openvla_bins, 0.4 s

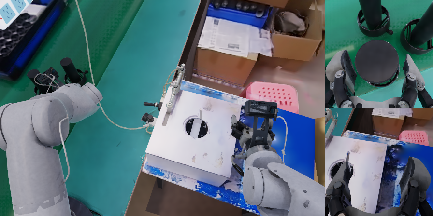R 257 33 668, 12 -56 82, 99 11 -7, 85. L -426 -67 939, -66 -17 73, 61 -69 40, 84. Camera 911, 0 -50 -87

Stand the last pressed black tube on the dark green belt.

128 128 128 128 128 128 173 151 124 90 128 128 128 172
